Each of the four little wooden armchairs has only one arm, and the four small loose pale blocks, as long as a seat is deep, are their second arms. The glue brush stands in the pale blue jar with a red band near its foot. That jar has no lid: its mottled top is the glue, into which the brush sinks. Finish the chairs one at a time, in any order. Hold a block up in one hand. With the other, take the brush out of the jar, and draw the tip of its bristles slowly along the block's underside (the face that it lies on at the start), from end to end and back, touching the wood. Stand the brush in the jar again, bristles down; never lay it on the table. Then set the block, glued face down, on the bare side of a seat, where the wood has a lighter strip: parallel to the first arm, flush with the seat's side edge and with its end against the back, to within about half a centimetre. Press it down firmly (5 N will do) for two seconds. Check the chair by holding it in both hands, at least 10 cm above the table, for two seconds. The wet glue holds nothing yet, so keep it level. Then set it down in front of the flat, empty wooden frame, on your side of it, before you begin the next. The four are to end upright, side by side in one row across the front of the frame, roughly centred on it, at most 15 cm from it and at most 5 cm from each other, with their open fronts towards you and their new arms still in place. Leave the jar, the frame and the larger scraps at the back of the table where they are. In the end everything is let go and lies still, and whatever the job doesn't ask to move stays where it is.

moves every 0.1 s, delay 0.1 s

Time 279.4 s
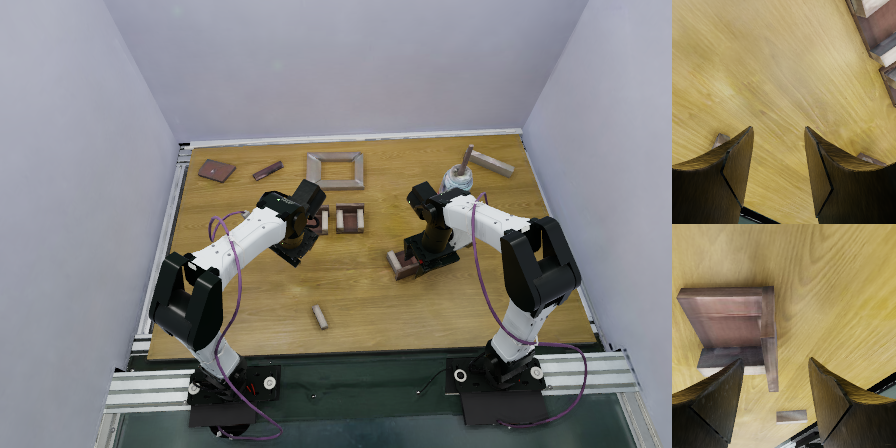C558 R545733358500600497537498407052 L472718361483594529558486580040

R499507506 L503495464510512514500
R499505506 L501496466509511514500
R499504505 L502497465509510514500
R499502504 L500499465509510515500
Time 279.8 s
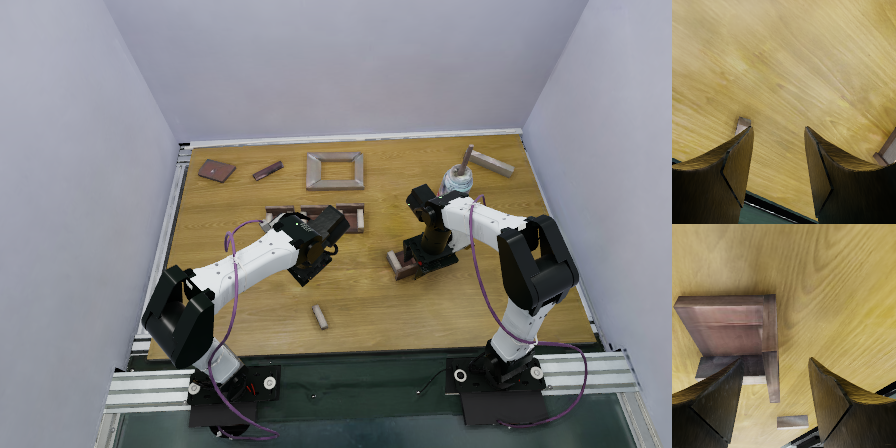C558 R545735359500600498538498407052 L479717350480590538573488567040

R499501504 L497501467508508514500
R499500503 L497506467508508513500
R500500503 L495508473509507512500
R500500503 L494511476509506511500
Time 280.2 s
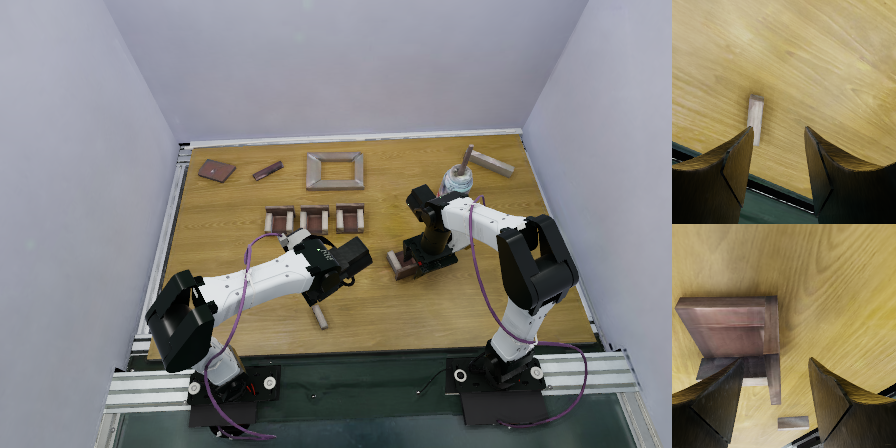C558 R544736359500600498538498407052 L485718338477586546584493554040

R500500503 L494510479508505510500
R500500503 L492508487507502509500
R500500503 L490509491507501509500
R500500503 L489510493506501508500
